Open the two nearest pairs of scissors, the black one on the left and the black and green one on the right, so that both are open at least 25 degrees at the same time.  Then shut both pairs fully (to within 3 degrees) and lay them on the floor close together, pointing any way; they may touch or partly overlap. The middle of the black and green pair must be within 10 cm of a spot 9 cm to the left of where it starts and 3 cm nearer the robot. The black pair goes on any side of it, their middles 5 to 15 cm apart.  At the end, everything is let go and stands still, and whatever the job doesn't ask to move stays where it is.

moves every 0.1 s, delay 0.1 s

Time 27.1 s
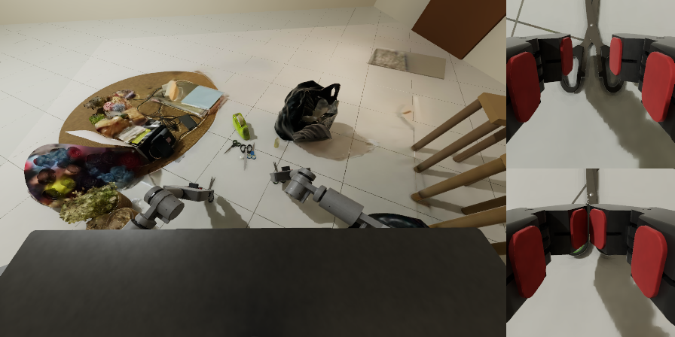C558 R543727377494587549599499514027e591624268 L429728349508590543598502478065e395636238 E500558

R500499500500500500540 L500499500500500500528
R501500500500500500540 L500500499500500500513
R500500500500500500535
R500500500500500500540
R500499500500500500516 L500500500
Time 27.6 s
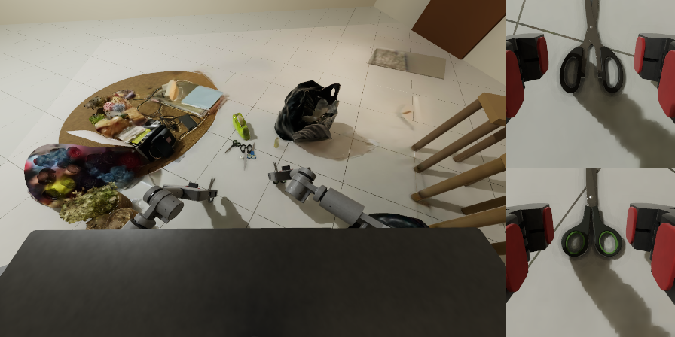C558 R543727378494587549599499514100e591624268 L429727350508590543598501478106e395636238 E500558

hold
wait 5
R501502499 L500501499
R501502499e499501499 Le500500500
R501502499 L500502499
Re499501499 Le500500500
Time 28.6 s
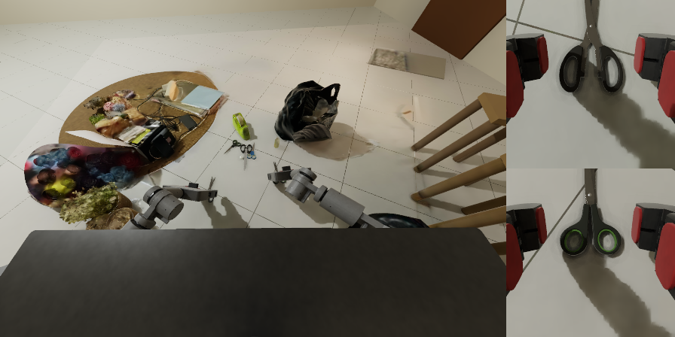C558 R543727377494587549599499513106e592625268 L430727349509590543597501478106e395636238 E500558

R501503500 L501504499
R501503499e499501498 L501503499e500500499
R502503499 L500504498
R502505500 L500505499
R500504500e499501499 L500504500e500500500
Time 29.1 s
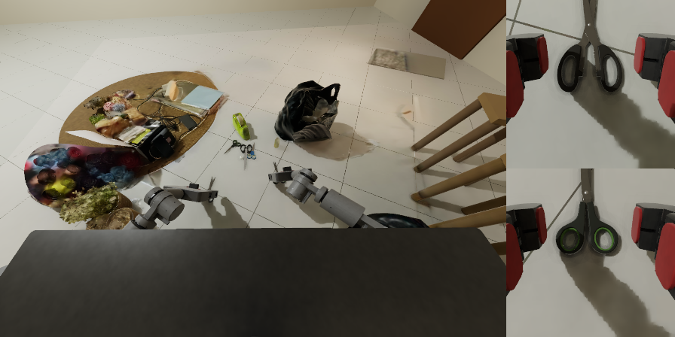C558 R544729377494587549599499514106e592625267 L430729349509590543597501477106e395636237 E500558

R500504500 L500504500
R499504500 L500505500
R499503500e498501499 L500503500e500500500
R500503500 L500503500
R500503500 L500503500
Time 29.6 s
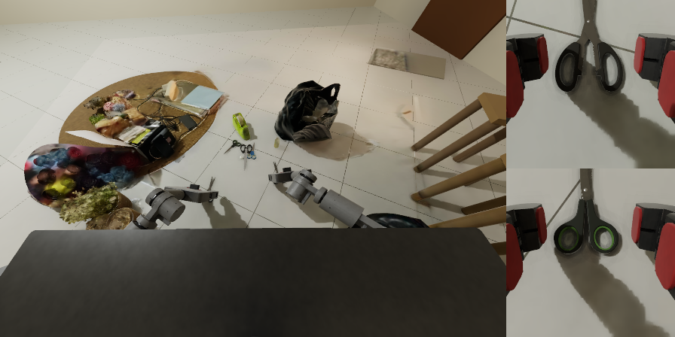C558 R545730377495587549599499513106e591625266 L430730349509590543597501477106e395636237 E500558

R500503500 L500504499
L500502500
hold
hold
hold
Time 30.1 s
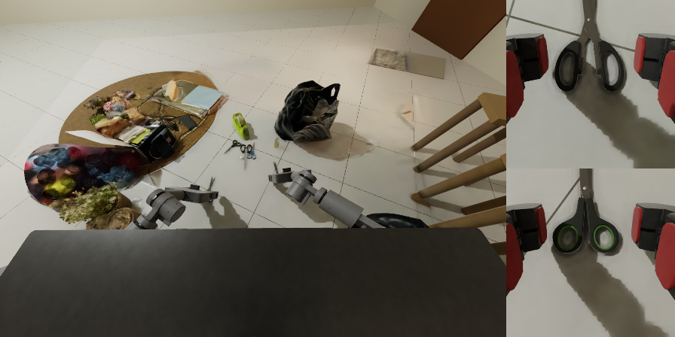C558 R545731377495587549599499514106e591625266 L430731349509590543597501477106e395636237 E500558

R497503501500500501460 L499503501500500500460
R495505503500499501460 L498504502500500500460
R496504502500499500486 L499504502500500500493
R498502501500500500467e496499501 L500502501500500500476e500500501
R499501500500500500507 L500502500500500500514
R500502500500500500516 L500503500
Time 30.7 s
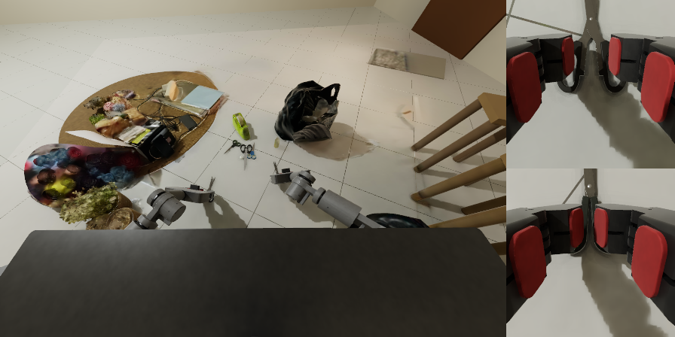C558 R543733377494587549599499514033e590625267 L429733349509590543597502477046e395636237 E500558

R500504500500500500495 L500503500500500500505
R500504500500500500510 L500504500500500500505
R500502500500500500513 L500503500
L500501500500500500508
R500501499500500500513
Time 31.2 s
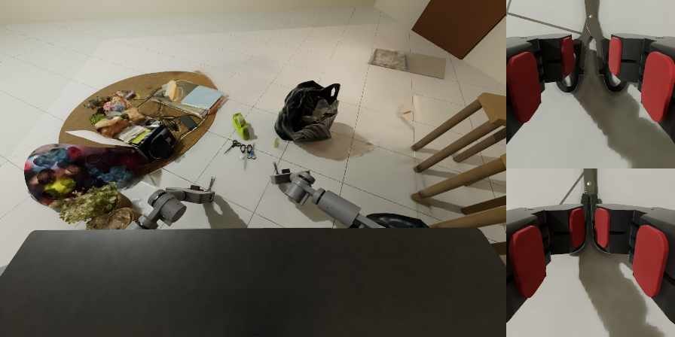C558 R544734377494587549599499514028e589625267 L429734349509590543597502477048e395636237 E500558

R500501500500500500512
L500500500500499500510
R500500500500500500515
R500500500500500500510 L499500500500500500508
hold
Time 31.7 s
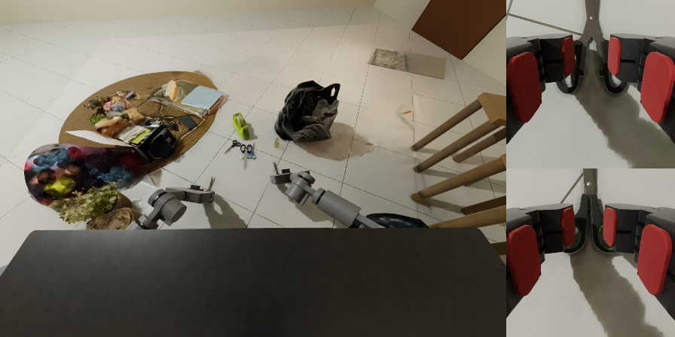C558 R544734377494587549599499514030e589625267 L429734350508590543598502478048e395636237 E500558

R500501500500500500516
R500501499500500500511 L500500500500500500511
hold
R500500500500500500516
L500500500500500500505
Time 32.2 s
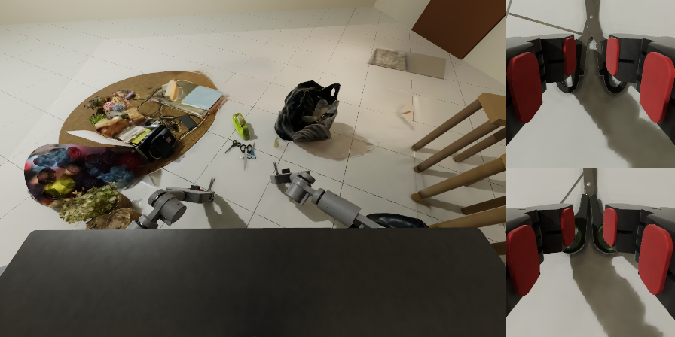C558 R544734377494587549599499515041e589625267 L429734349509590543598501478047e395636237 E500558

hold
R500501500500500500517 L500501500500500500507
hold
hold
R500500500500500500518 L500500500500500500510
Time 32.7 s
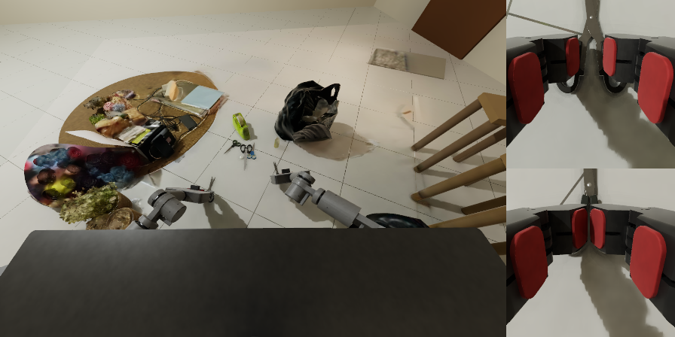C558 R544734377494587549599499515027e589625267 L429734349509590543598501478044e395636237 E500558

hold
L500500500500500500507
R500501500500500500521
R501500500500500500495
L500500500500500500512
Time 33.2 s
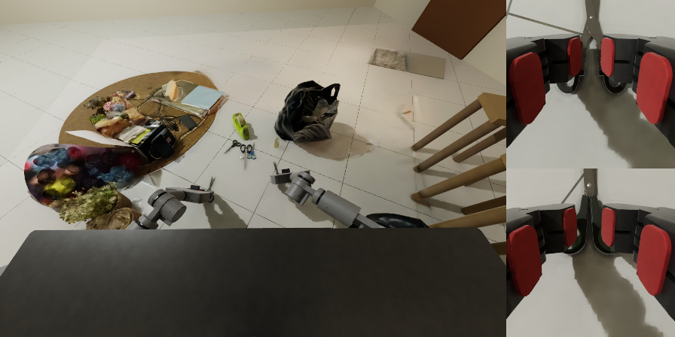C558 R544734377494587549599499515024e589625267 L429734349509590543598501478041e395636237 E500558

R500500500500500500521
R500501500500500500495
L500501500500500500505
R500500500500500500530
L500500500500500500509
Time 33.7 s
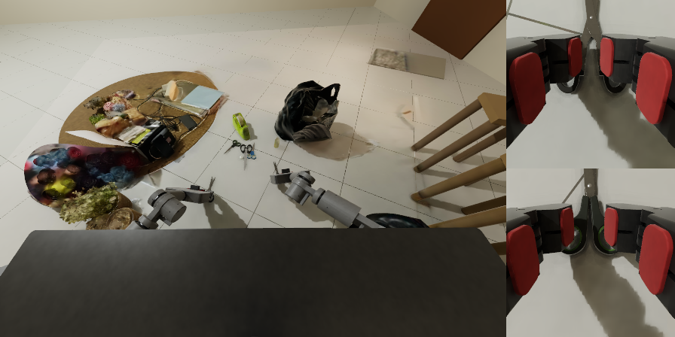C558 R543734377494587549599499515038e589625267 L429734349509590543598501478041e395636237 E500558

R500500500500500500506
R500500500500500500521
R500500500500500500495 L500501500500500500510
R500501500500500500509
R500501500500500500515 L500500500500500500509
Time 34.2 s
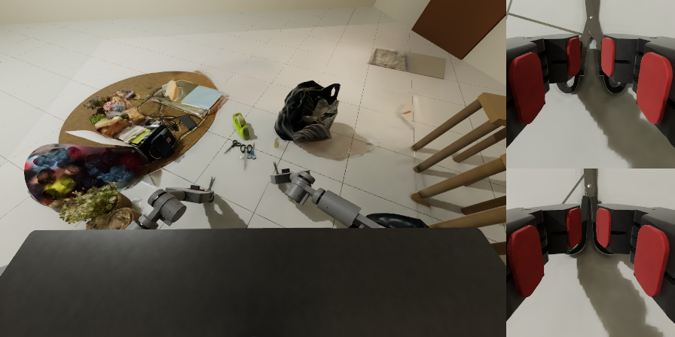C558 R543734377494587549599499515034e589625267 L429734349509590543598501478042e395636237 E500558

hold
R500500500500500500510
R500500500500500500511 L500501500500500500511
hold
R500501500500500500512 L500500500500500500506
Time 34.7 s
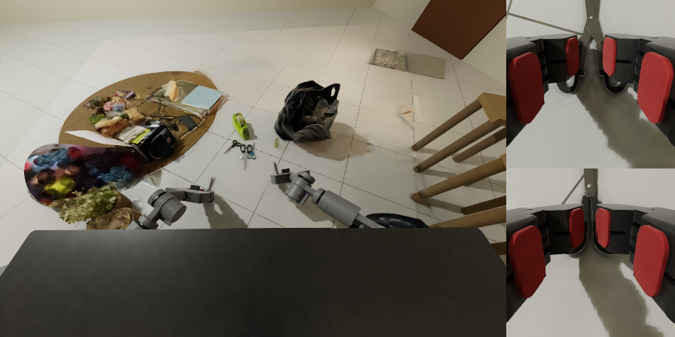C558 R543734377494587549599499515028e589625267 L429734349509590543598501478043e395636237 E500558

R500501500500500500509
hold
R500500500500500500517 L500500500500500500507
R500500500500500500505
L500500500500500500505
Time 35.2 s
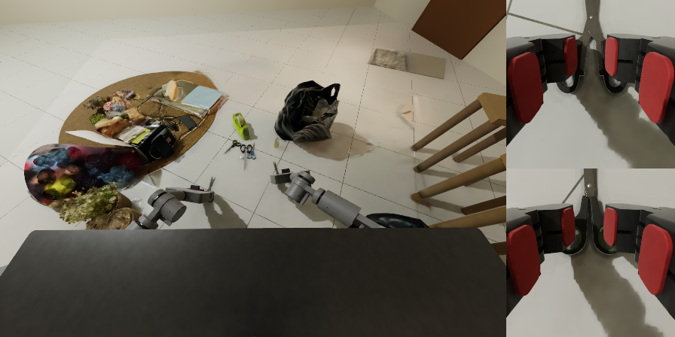C558 R543734377494587549599499515027e589625267 L429734349508590543598501478043e395636237 E500558

R500500500500500500518 L500501500500500500507
R500496500500500500487 L500497500500500500494
R500492500500500500489 L500492500
R500490500500500500515 L500489500
R500489500500500500510 L500489500
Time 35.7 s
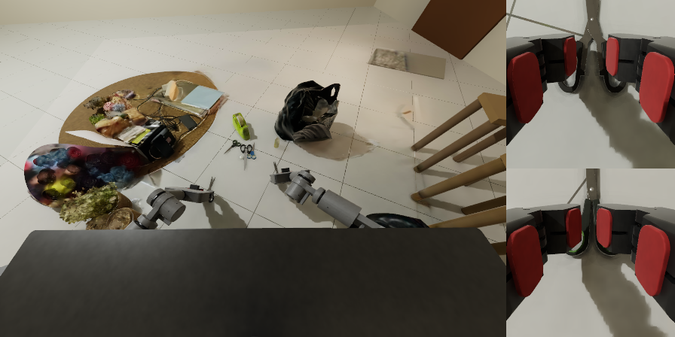C558 R542731378493587549599500515032e590625267 L429731349508590543598501478036e395636237 E500558

R500491500 L500491500500500500509
R500493500e507498507 L500493500
R501496499499500500540e507498507 L500496500500500500540
R502498499499500500540 L500498500500500500540
R500499500500500500540 L500499500500500500540
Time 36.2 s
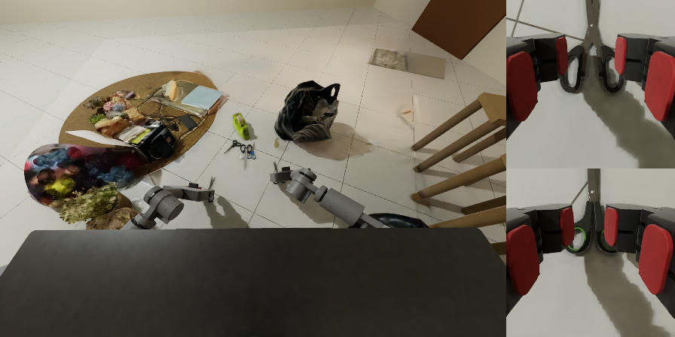C558 R543728377493587549599500514063e592624268 L429728349508590543598501478082e395636238 E500558

R499500500500500500540 L500499500500500500525
R500500500500500500531 L500500500500500500509
R500499500500500500513
L500500500
hold
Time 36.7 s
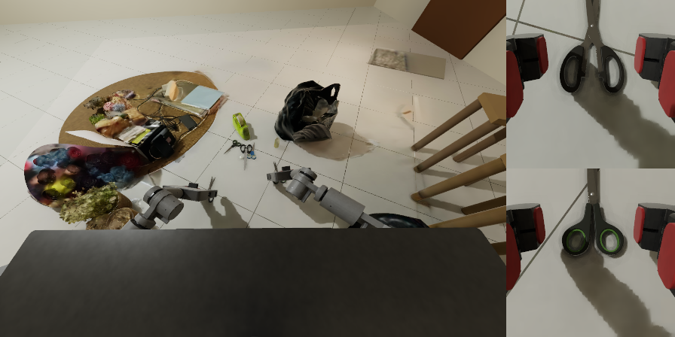C558 R543728377493587549599500514106e592624268 L429728349508590543598501478106e395636238 E500558

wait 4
L500500499
L501501499
L501503499
L501504498
L500506499
L500506500
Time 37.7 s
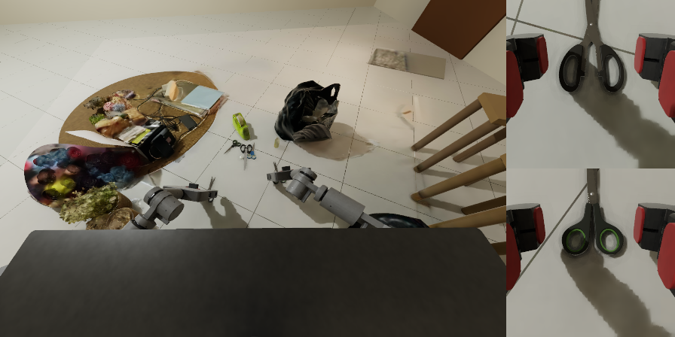C558 R543728377493587549599500514106e592624268 L429728349508590543598501478106e395636237 E500558

L501505499
L500505499
L500505499
L500504500
L500502500
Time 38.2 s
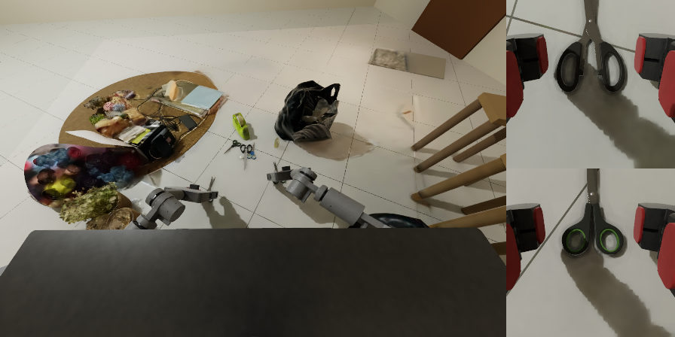C558 R543728377493587549599500514106e592624268 L430731349509590543597501478106e395636237 E500558

hold
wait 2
R500500500500500500460e496501497 L500501499500501500460e498500501
R502510501500500499460 L500503501500500500460
R502510501500500499482e496500500 L500502501500500500493e501500502
R501514501500500500465 L500503502500500500476
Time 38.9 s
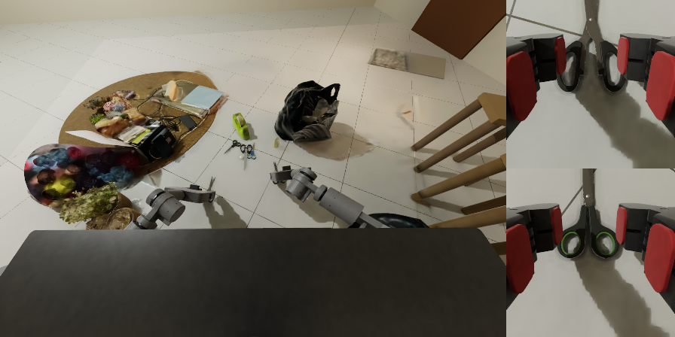C558 R544729378494587549599498514046e591624268 L430732349509590543597501478049e395636237 E500558

R501511501500500500514 L501503501500500500515
R500505501500500500511 L500503500
Re498500499 L500502500500500500505e499500500
R499502500500500500516 L500502500500500500506
R500503499500500500509 L500503500
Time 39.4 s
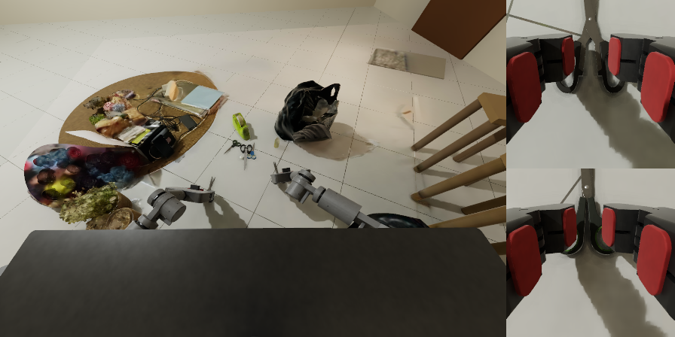C558 R544733378494587549599498514040e590624268 L430733349509590543598501478041e395636237 E500558

R500504500 L500504500500500500509
R499503500500500500516e498500500 L500503500e500500500
R500503500 L500503500
R500504500 L500504500500500500512
R499505500500500500517 L500505500
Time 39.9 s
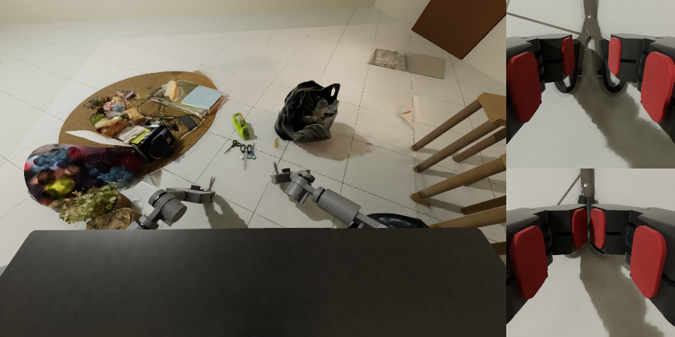C558 R545735378494587548599498514027e589624268 L430734349509590543598501478044e395636237 E500558

R499503500 L500503500500500500506
hold
R500500499500500500521
L500500500500500500511
hold
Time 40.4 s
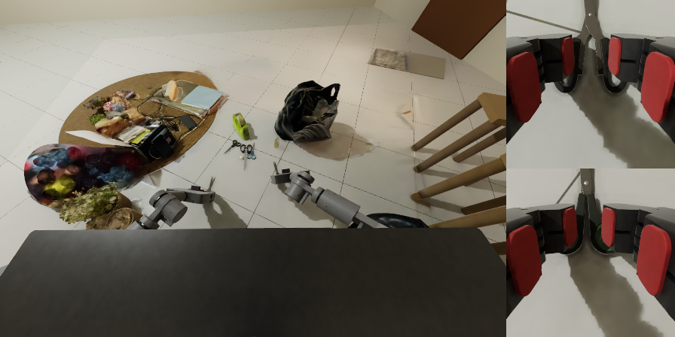C558 R544735378495587549599498514024e589624268 L430735349508590543598501478046e395636237 E500558

R499500500500500500521 L499500500500500500506
L500500500500500500507
hold
R500501500500500500521 L500501500500500500510
hold
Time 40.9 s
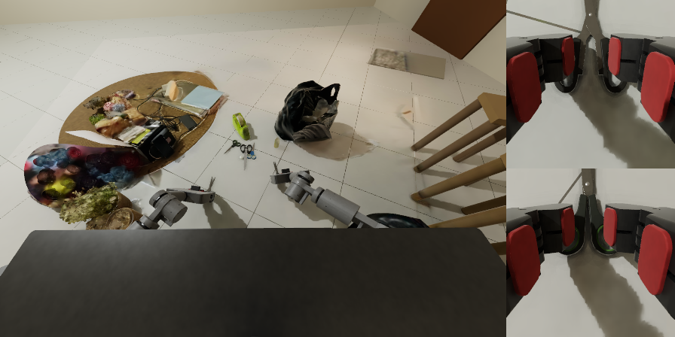C558 R544735378494587549599498514038e589624268 L430735349508590543598501478047e395636237 E500558

hold
R500500500500500500524 L500500500500500500509
R500500500500500500495
R500500500500500500506 L500500500500500500509
R500501500500500500522
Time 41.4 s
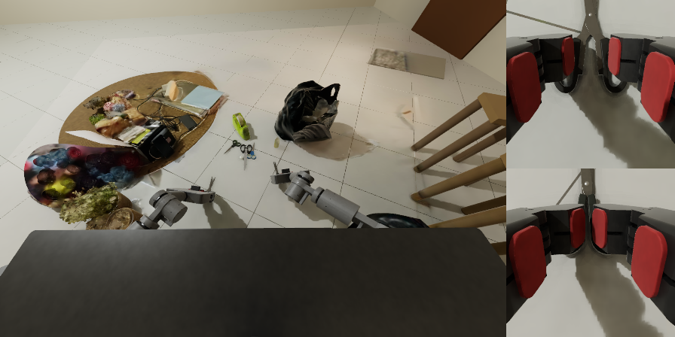C558 R544735378495587549599498514030e589624268 L430735349508590543598501478048e395636237 E500558

hold
R500500500500500500507 L500501500500500500511
R500500500500500500522
R500500500500500500495 L500500499500500500506
R500500500500500500509
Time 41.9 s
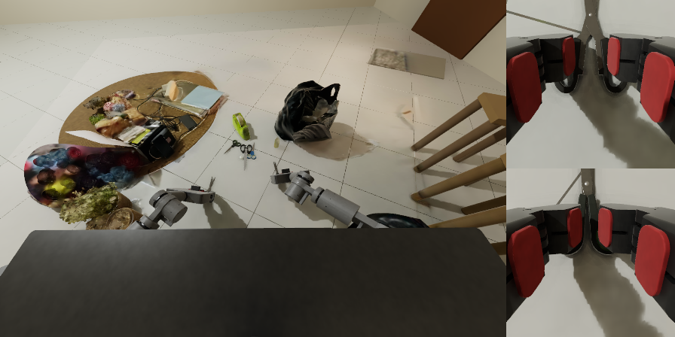C558 R544735378495587549599498514026e589624268 L430735349508590543598501478048e395636237 E500558

R500500500500500500515
L500501500500500500507
R500501500500500500510
R500501500500500500513
L500500500500500500507
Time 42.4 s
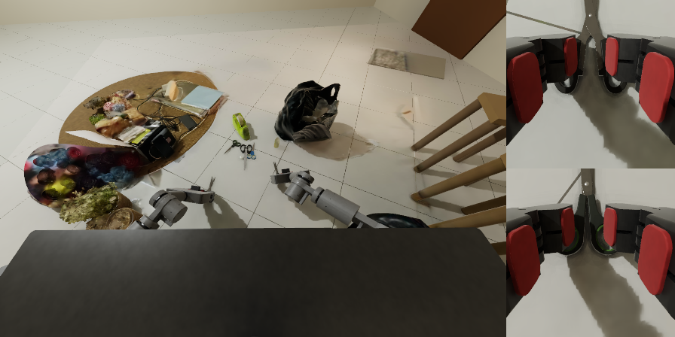C558 R544735378495587549599498514032e589624268 L430735349508590543598501478046e395636237 E500558

R500500500500500500513
R500500500500500500511 L500500500500500500509
hold
R500500500500500500515
R500500500500500500511 L500500500500500500510
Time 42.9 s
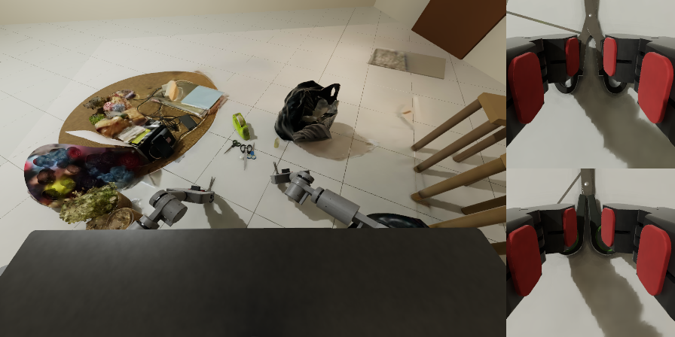C558 R544735378495587549599498514039e589624268 L430735349508590543598501478044e395636237 E500558

hold
R500500500500500500516 L500500500500500500506
R500500500500500500511
hold
R500501500500500500516 L500501500500500500508
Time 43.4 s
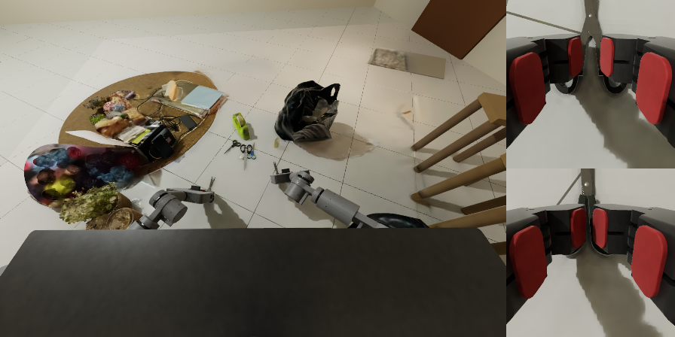C558 R544735378495587549599498514027e589624268 L430735350508590543598501478041e395636237 E500558

R501501500500500500511
L500500500500500500506
R500500500500500500515 L500500500500500500506
hold
L500501500500500500509
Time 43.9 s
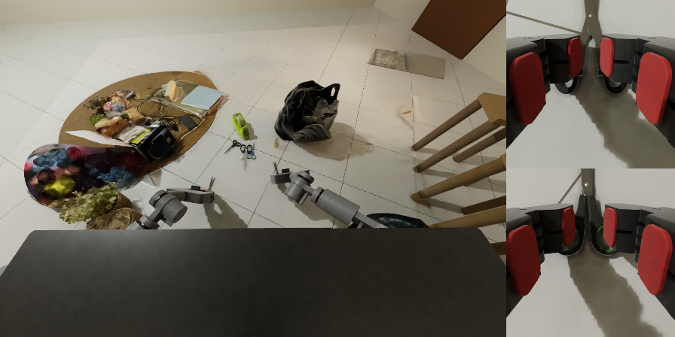C558 R544735378495587549599498514026e589624268 L430735350508590543598501478041e395636237 E500558

R500501500500500500518
hold
L500500500500500500510
R500500500500500500517
R500496500500500500486 L500496500500500500514
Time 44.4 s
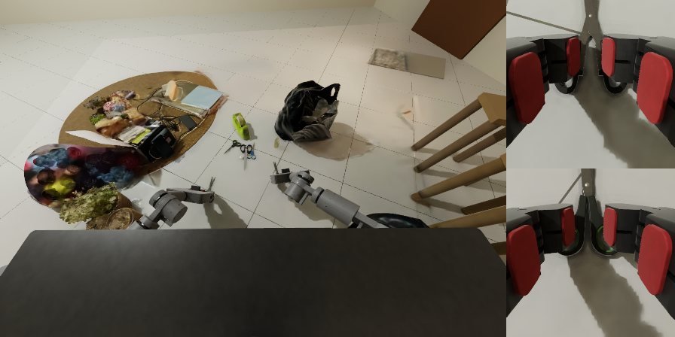C558 R544735378495587549599498514041e589624268 L430735350508590543598501478042e395636237 E500558

R500492500500500500487 L500492500500500500508
R500490500500500500519 L500490500
R500489500500500500509 L500489500500500500506
R501491500 L500491500
R501494499e507499504 L500493500500501500507
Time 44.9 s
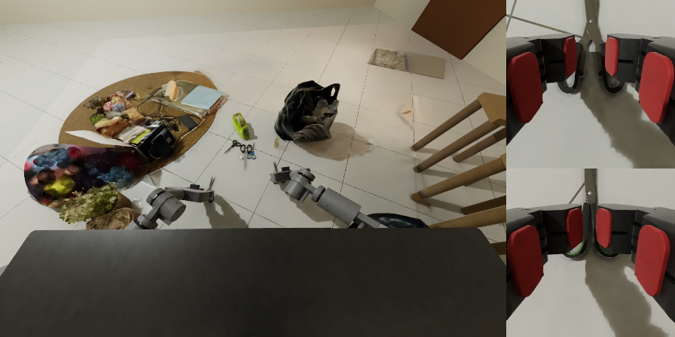C558 R543730378494587549599499514014e590624268 L430731349508590543598501479049e395636237 E500558

R500497499500500500540e507499504 L500496500500501500540
R501498500499500500540 L500497500500500500540
R501499500499500500540 L500499500500500500528
R500499500500500500540 L500500500500500500512
R500500500500500500534 L500500500
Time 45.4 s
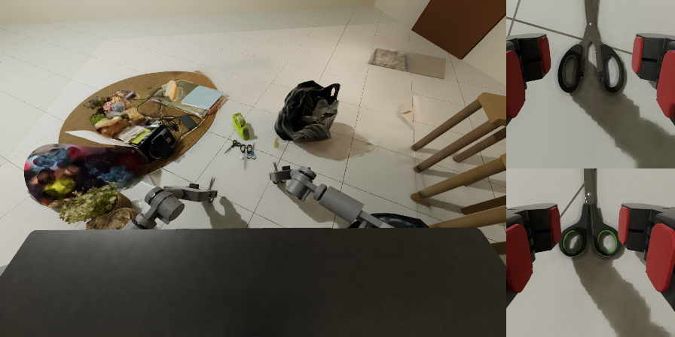C558 R543729378494587548599499514085e591624269 L430729349509590543598501478104e395636238 E500558

R500500500500500500516
L500499500
hold
hold
hold
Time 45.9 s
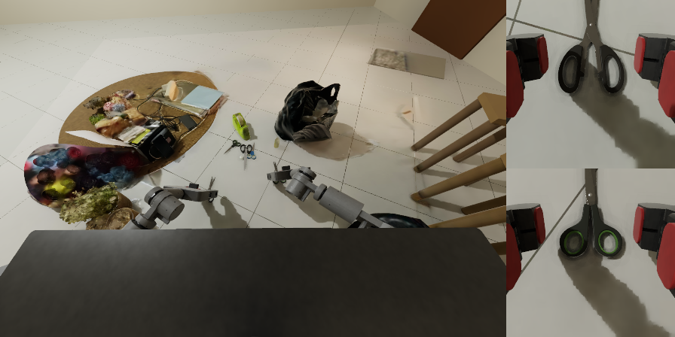C558 R543729378494587548599499514106e591624269 L430729349509590543598501478106e395636238 E500558

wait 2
R500500500500500500460e498502497 L500500500500500500460e500500501
R501507499500500500460 L500507500500500500460
R501507499500500500483e498503495 L500507500500500500493e500500500
R502511498500499501465 L501510500500501500476
R501509499500499501514 L500509500500500500515
R500505500500500500512 L500505500
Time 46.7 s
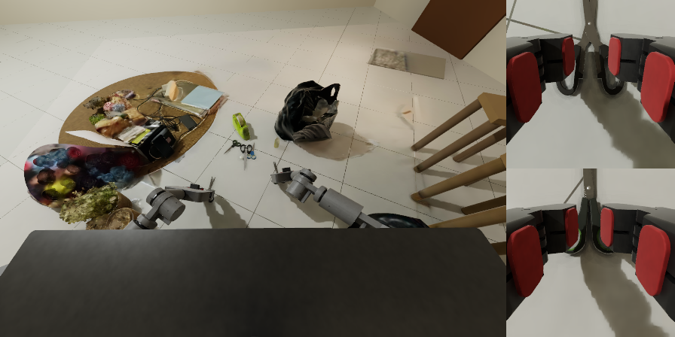C558 R544732377493587548599500515039e591624268 L430732350509590543597501477046e395636238 E500558

R500503500 L501503500
R500502500500500500515e496502496 L500501500500500500507e501500501
R500501501500500500511 L500502500
R498502500 L500504500500500500508
R499504500500500500516 L500504500
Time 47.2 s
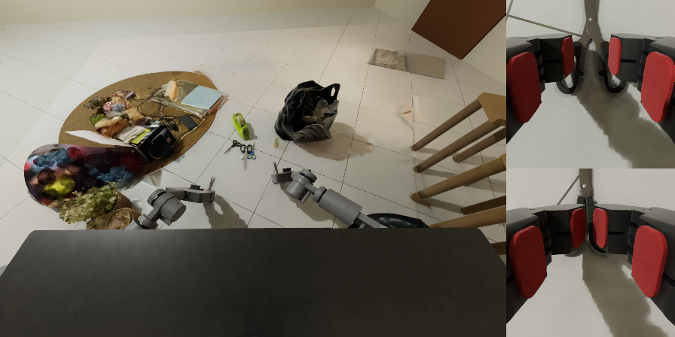C558 R545734378494587548599499514037e590625267 L430733350509590543597501478048e395636237 E500558

R500503500501500500511e499501498 L500502500e500500501
R500503500 L500503500500500500512
R500505500500500500516 L500504500
R500505500 L500505500
R500503500 L501503500
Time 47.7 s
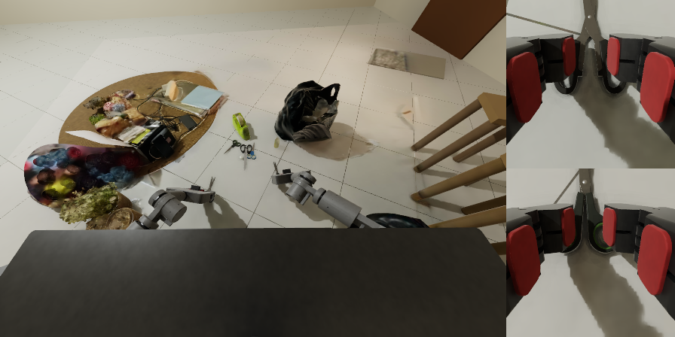C558 R545735378494587549599499515026e590625267 L430735350509590543597501477048e395636237 E500558

R499501500500500500520
L500500500500500500506
R500500500500500500507
R500500500500500500518
L500500500500500500511
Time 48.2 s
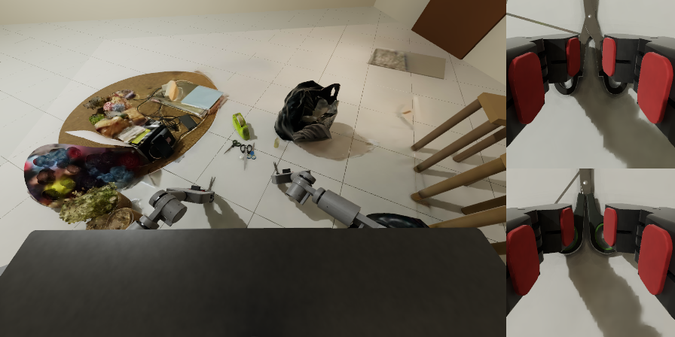C558 R545735378494587549599498515025e589624267 L430735350509590544597501478049e395636237 E500558

R500501500500500500509
R500501500500500500512 L500501500500500500506
hold
R500500500500500500510
R500500500500500500511 L500500500500500500508
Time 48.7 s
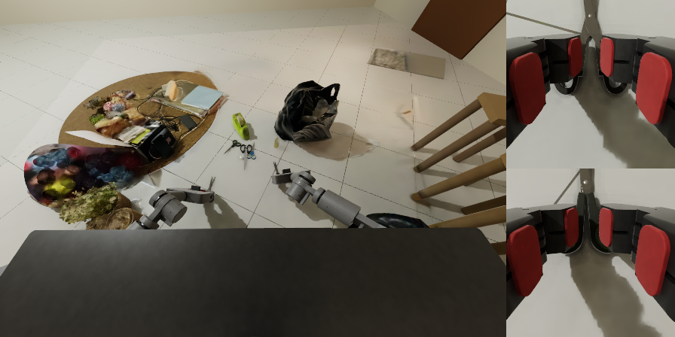C558 R545736378494587549599498515038e589624267 L430735350509590543597501478041e395636237 E500558

hold
R500500500500500500515
R500500500500500500511 L500500500500500500506
hold
R500501500500500500516 L500500500500500500508
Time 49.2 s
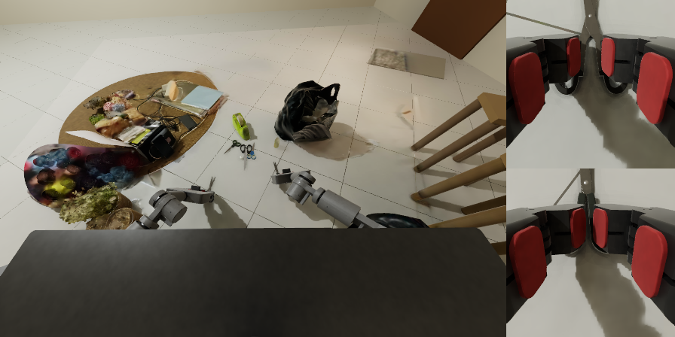C558 R545735378494587549599498515027e589624267 L430735350509590543597501478042e395636237 E500558

R500500500500500500511
hold
R500500500500500500517 L500500500500500500512
hold
hold
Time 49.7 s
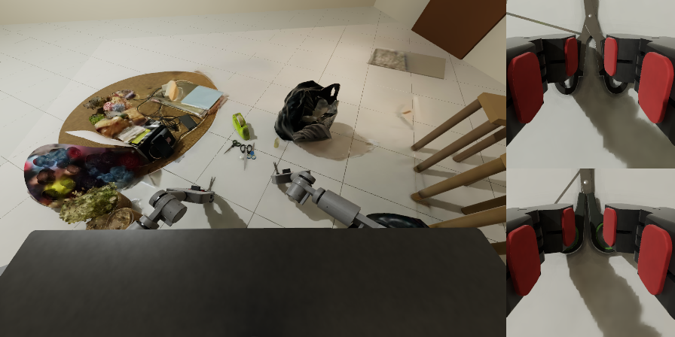C558 R545735378494587549599498515026e589624267 L430735350509590543597501478043e395636237 E500558

R500501500500500500520 L500501500500500500506
R500500500500500500495
L500500500500500500508
R500500500500500500521
hold
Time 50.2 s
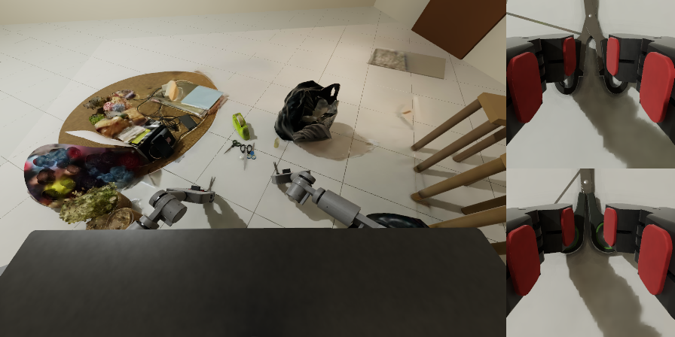C558 R545735378494587549599498515040e589624267 L430735350509590543597501478042e395636237 E500558

L500501500500500500510
R500500500500500500521
R500500500500500500495 L500500500500500500507
hold
R500501500500500500525
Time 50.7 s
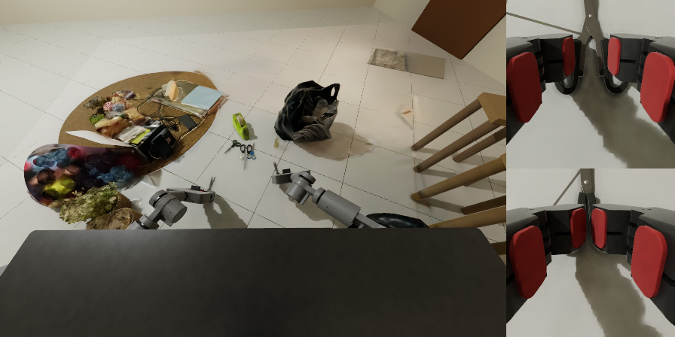C558 R545735378494587549599498515043e589624267 L430735350509590543597501478033e395636237 E500558

L500501500500500500511
R500500500500500500506
R500500500500500500521
L500500500500500500505
R500500500500500500507
